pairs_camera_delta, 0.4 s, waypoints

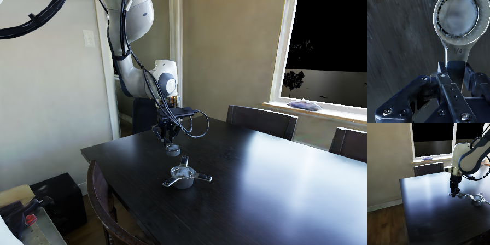R -72 89 830, -1 93 37, -89 16 -42, 26. Camera 433, 1 -95 -32

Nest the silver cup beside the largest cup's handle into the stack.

position x=+16 y=+13 z=-133 rotation rx=+1.9 ry=-27.9 rz=-6.0 grip=-26
